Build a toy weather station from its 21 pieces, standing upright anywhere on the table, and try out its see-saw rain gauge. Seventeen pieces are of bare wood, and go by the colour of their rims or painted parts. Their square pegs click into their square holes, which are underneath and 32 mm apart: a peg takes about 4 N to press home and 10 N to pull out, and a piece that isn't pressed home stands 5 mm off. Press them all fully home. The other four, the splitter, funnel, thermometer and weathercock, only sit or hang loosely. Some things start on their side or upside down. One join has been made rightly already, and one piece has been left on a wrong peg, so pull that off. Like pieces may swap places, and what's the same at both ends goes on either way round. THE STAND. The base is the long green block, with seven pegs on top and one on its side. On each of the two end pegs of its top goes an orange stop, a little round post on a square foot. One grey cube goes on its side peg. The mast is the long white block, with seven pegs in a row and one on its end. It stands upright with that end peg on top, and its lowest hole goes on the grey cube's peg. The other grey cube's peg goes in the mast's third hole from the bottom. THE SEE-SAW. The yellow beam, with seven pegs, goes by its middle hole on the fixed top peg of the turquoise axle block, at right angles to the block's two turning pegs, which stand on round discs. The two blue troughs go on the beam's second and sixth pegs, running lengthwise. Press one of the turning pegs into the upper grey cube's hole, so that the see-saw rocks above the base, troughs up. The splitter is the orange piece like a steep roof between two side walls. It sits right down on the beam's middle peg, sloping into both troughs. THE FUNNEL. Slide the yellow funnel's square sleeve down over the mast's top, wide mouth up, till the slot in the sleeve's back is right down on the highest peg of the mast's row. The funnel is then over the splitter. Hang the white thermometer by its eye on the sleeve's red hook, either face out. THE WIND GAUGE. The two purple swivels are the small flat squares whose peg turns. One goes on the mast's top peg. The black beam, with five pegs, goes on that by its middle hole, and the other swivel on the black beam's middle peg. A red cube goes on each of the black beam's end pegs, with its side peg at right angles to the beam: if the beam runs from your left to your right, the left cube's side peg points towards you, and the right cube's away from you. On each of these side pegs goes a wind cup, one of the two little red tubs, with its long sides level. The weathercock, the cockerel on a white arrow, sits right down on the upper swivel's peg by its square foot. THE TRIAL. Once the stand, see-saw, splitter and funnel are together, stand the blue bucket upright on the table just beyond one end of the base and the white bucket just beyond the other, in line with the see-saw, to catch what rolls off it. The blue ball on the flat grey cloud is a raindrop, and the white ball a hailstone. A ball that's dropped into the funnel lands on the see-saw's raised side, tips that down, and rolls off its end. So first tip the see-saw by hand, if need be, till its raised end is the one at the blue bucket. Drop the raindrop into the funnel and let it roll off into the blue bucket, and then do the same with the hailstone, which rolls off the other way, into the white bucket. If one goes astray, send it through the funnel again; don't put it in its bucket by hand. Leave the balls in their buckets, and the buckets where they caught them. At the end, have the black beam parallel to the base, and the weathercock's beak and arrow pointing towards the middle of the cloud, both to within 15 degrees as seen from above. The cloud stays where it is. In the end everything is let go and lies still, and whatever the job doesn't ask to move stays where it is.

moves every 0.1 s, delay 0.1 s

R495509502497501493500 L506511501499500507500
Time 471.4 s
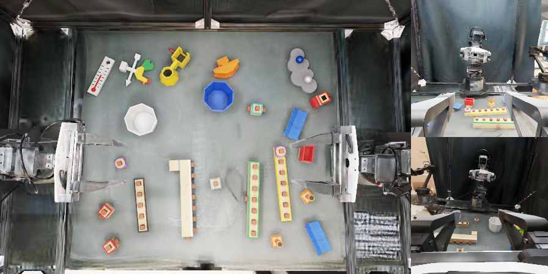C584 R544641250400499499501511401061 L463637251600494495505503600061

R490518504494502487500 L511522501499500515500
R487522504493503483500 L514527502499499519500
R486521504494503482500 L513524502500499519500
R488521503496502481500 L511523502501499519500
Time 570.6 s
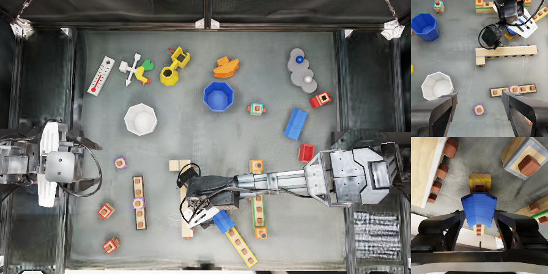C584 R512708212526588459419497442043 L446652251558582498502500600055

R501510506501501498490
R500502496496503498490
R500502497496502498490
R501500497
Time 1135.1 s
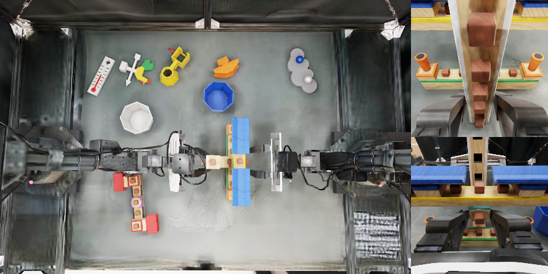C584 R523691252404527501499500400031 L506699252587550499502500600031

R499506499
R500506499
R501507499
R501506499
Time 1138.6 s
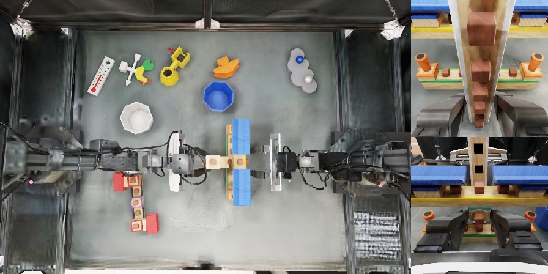C584 R524694252404527501499500400031 L506699252587550499502500600031

R511503499
R508506498501500501490
R504506495501500503490
R504506492501500504490
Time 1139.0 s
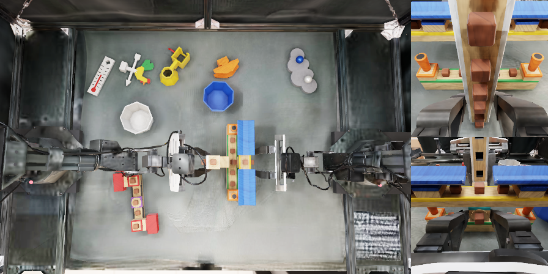C584 R528699251405530501499500400031 L506699252587550499502500600031

R502501494501500504490
R500495498501500504490
R496492503501500504490
R494492505501500504490
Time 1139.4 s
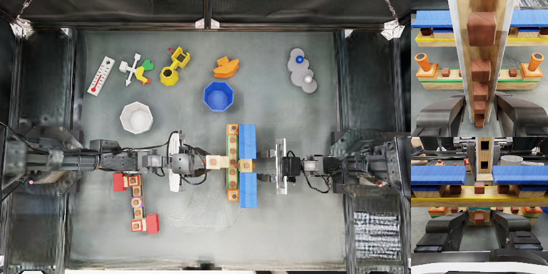C584 R529702249405530500500500400031 L506699252587550499502500600031

R492491506501501504490
R491490507501501504490
R490489506501501504490
R490488506501501505490
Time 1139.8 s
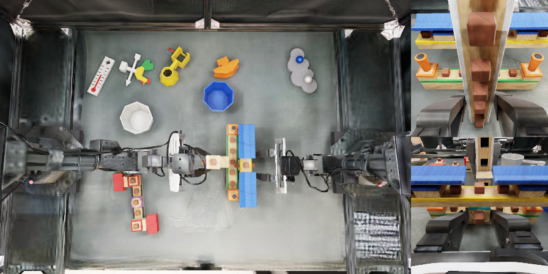C584 R529703250405532500500500400031 L506699252587550499502500600031

R490487505501501506490
R490486504501501506490
R492487504501501505490
R492487504501501505490
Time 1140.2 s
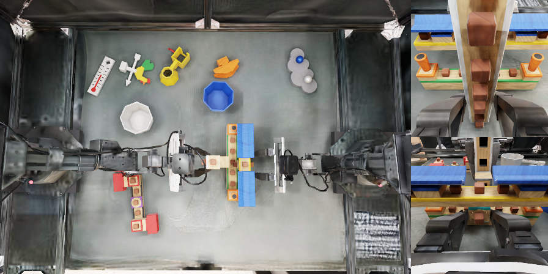C584 R528703250405532500500500400031 L506699252587550499502500600031

R492487504501501506490
R492486504501501506490
R494489504501501505490
R496493502
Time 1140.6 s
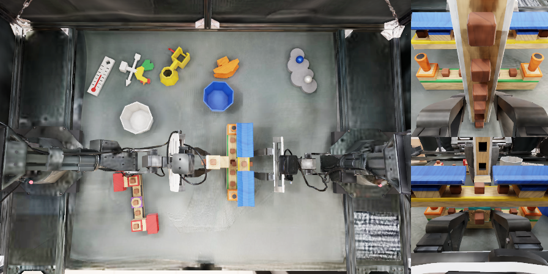C584 R527702250404529501500501400031 L506699252587550499502500600031

R498496501
R499498500
hold
hold
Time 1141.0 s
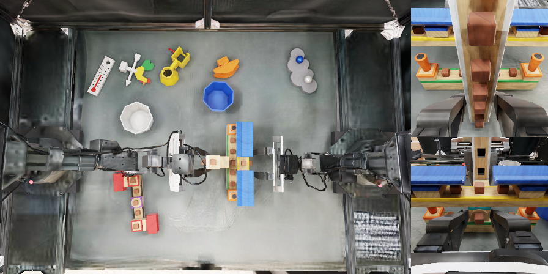C584 R526700251404527501499501400031 L506699252587550499502500600031

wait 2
R499499500500500499490
R498499501499499498490
R498499501499499497490
R499499502
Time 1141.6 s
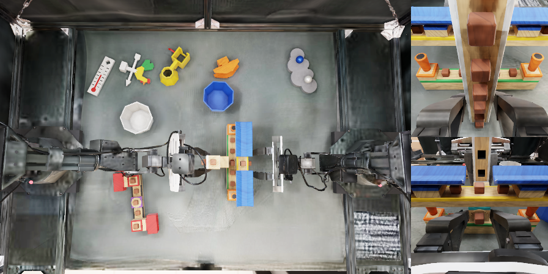C584 R526700251404527501500501400031 L506699252587550499502500600031

R498500501
R497500500
R498501501
R499501501
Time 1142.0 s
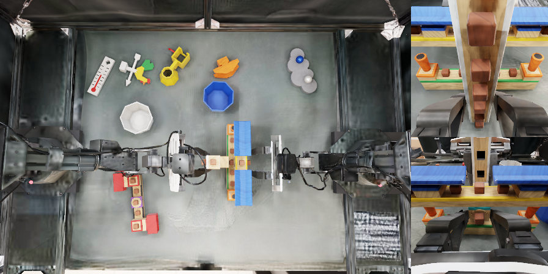C584 R525699251404529500500501400031 L506699252587550499502500600031

hold
hold
hold
hold
hold
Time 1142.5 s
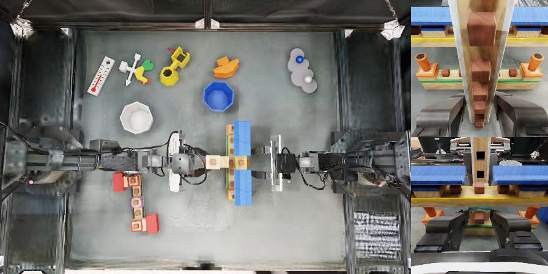C584 R525699251404529500500501400031 L506699252587550499502500600031

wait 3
R500501499
hold
R499500499
R497500499
R496499499
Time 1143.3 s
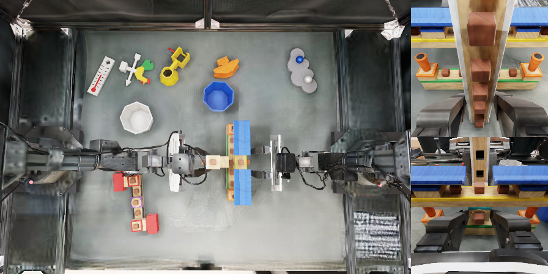C584 R525699251404529500500501400031 L506699252587550499502500600031

R496497499
R496496499
R496494500
R497494500
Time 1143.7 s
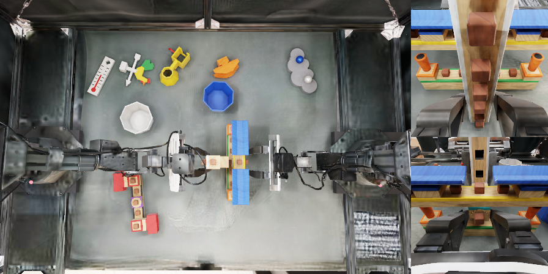C584 R524700252405531501499501400031 L506699252587550499502500600031

R498495499
R498495499
R498495499
R498495499
R498495499
R498495499
R498495500
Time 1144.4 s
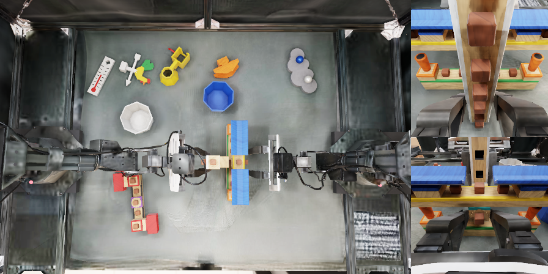C584 R524699252405531501499501400031 L506699252587550499502500600031

R498496500
R498496500
R499497500
R499498500
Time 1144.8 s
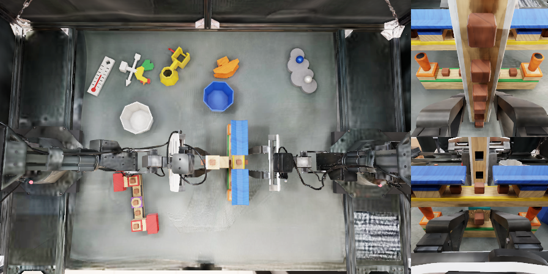C584 R524699252405531501499501400031 L506698252587550499502500600031

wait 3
R496499500501501501490 L503493500500500497490
R492499500501501503490 L507485500500500494490
R490496500501500504490 L509481500500501493490
R489495500500500504490 L511479500500500492490
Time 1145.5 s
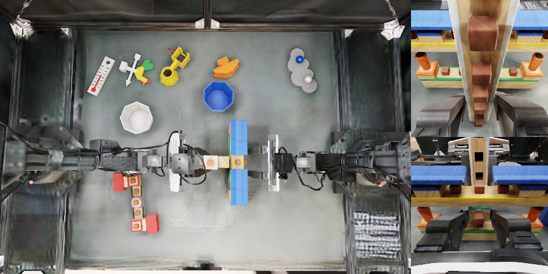C584 R523698252404529501499501400031 L506698252587549499502500600031

R489495501 L511479499500500492490
R489495500 L511480499499500493490
R489495500 L511480500500500493490
R489495499 L511480500500500493490
R491496500501500502490 L508485500500500495490
R492497500 L506489500500500496490
R493498500500500501490 L505492500500500497490
R494498500 L503495501500500498490
R495499500501500500490 L502497501500500499490
R495500500 L501499500
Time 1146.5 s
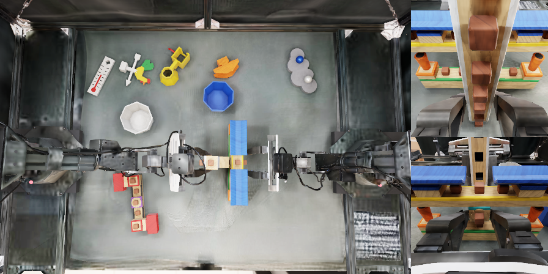C584 R523698251404528501499501400031 L506698252587549498502500600031

R497500500 L500501500500500500490
R498501500 L499503500500500501490
R498500500 L499503500
L499502500
R498500500 L499502500
R498500500 L499502500
L499502500
L500502500
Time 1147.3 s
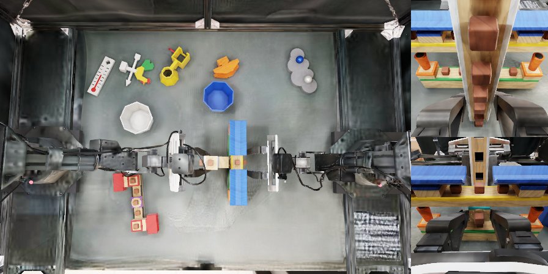C584 R522698251404529501499501400031 L506698252587549498502500600031

L499502500
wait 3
R496496500499500502490 L505491500500500497490
R492492500499500505490 L509482500500500493490
R489487501499500506490 L513476499500500491490
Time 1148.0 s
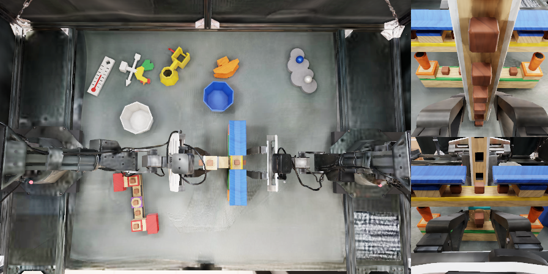C584 R522699251404528501499501400031 L506698252587550498502500600031

R487484501499500507490 L516470499500500489490
R487484501499500507490 L516471500500500489490
R488485501499500506490 L516471500500500489490
R500500500500500500490 L500500500500500500490
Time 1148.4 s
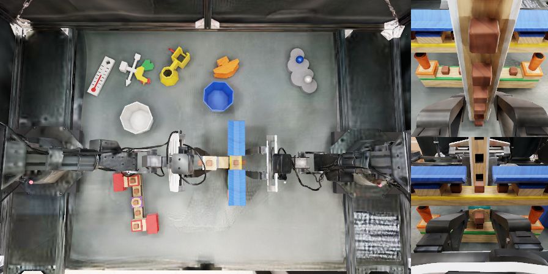C584 R522698251404527501499501400031 L506698252587549498502500600031

R500500500 L500500500500500500490
L502497500
L502497500
R500500500492500500490 L502497500
R500499500484500501490 L502497500
R500499500487500501490 L502497500
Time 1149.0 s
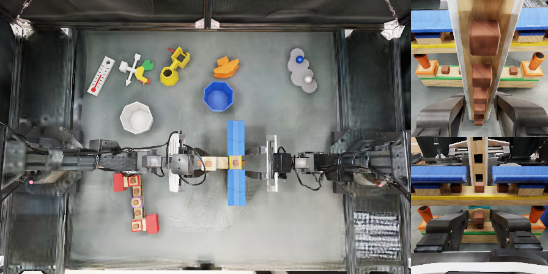C584 R522698251404527500499496400031 L506698251587549498502500600031

R500499501494500500490 L502497500
L502497500
L502497500
L502497500
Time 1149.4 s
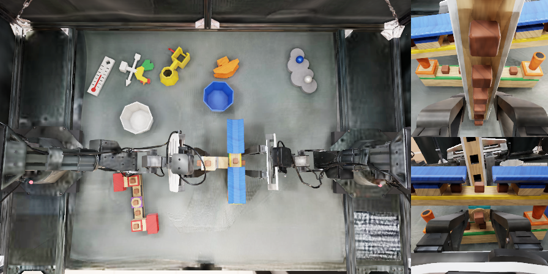C584 R522698251404526498499488401031 L506698251587549498502500600031

L502497500
L502497500
L502497500
L502497500
L502497500
L502497500
L502497500
L502497500
R500499501500500500526 L502497500500500499525
R500499501500500500526 L502497500500500499525
R504504501499500498517 L502496500500500498517
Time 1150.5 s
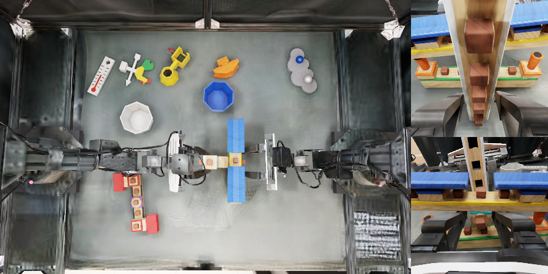C584 R520696251403524498500488401045 L506699251587550498502500600045

R506507501499500497500 L502496500
R506507501499500497500 L502497500
R506507500500500497500
R505506501
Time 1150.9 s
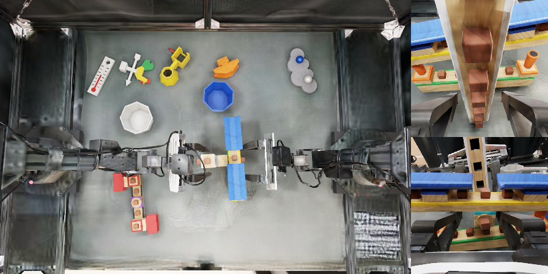C584 R520696251403524497500487401055 L506698251587548498502499600054

R512503500 L492496500
R519499500 L484493500
R523493500 L476487500
R525491501 L472483501500500501500
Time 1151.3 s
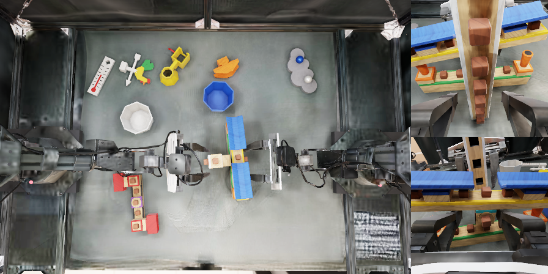C584 R525697251404526497499487401055 L504696251588548498502500600054

R519487500500500502500 L474478500500500504500
R512485500500500504500 L479472500500500506500
R501476502501500507500 L476468499500500510500
R493468503501500510500 L473464499499502512500
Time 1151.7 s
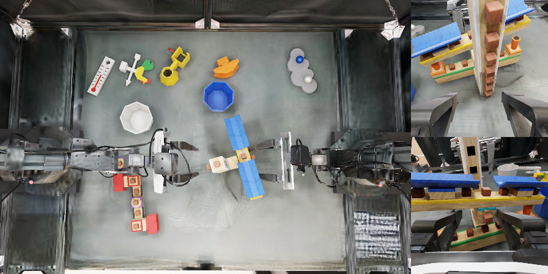C584 R530692252403523498499488401055 L496687252586552499502499600054

R493477502501500507500 L482475497497502508500
R495490500500500503500 L491488498498501504500
R496496500 L498497501
R496497500 L500498502
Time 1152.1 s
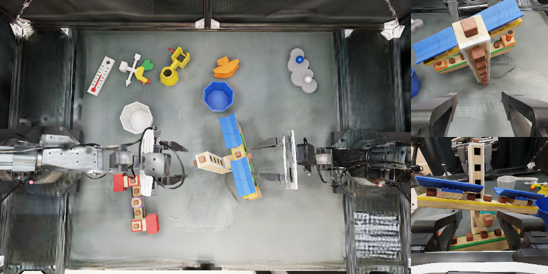C584 R530686252402517498500489401055 L491680251581559496505500600054

R496498500 L500499502
R496498500 L501498502
R497499500
R498500500
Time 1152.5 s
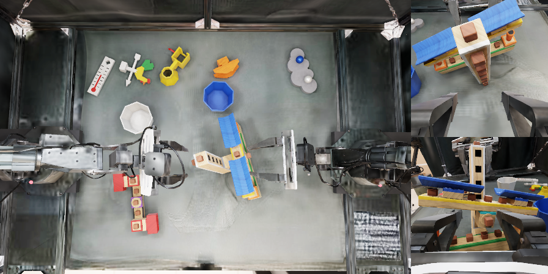C584 R529685252401516498500488401055 L490680251580559496504500600054

hold
hold
hold
R494489502500501504500 L495502500499500501500
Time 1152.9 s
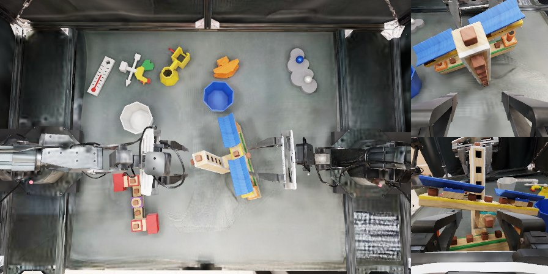C584 R529685252401516498500488401055 L491679251581559496504500600054

R489477503501501508500 L490506500499500502500
R487467504502501510500 L484502500499502504500
R488464506502501511500 L479499500498503505500
R486460510502502512500 L470489500496503506500
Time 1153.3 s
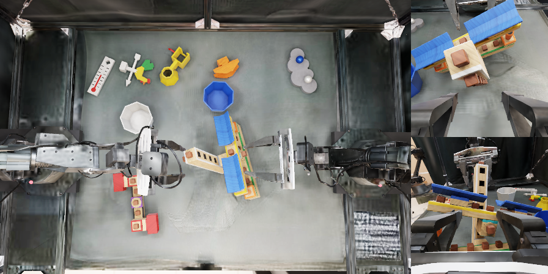C584 R525678253400507499500489401055 L488678251580560495506500600054

R483458514502503512500 L463482499495503507500
R475449520503505514500 L453475498497504510500
R469443525503505515500 L446472498498504512500
R463444532502506512500 L446470499500502512500
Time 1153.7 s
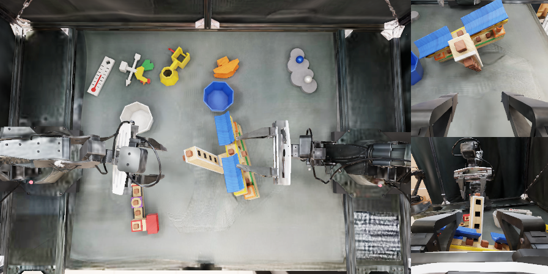C584 R518662259400491503498491400055 L475669251574566489510505599054

R460447537501507509500 L447471500502499512500
R456459544499509503500 L452476500503497512500
R453470549498509499500 L457479499503497511500
R454488556495510492500 L465484499503497509500
